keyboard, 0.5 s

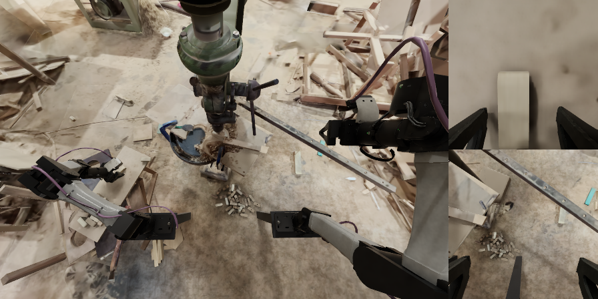R 353 420 211, -1 89 45, 100 1 0, 90. L -639 930 197, 25 94 24, 75 -3 -66, 58. Camera 720, 1 94 35, 100 -1 0

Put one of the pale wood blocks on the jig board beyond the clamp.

L> a1 s1 x1
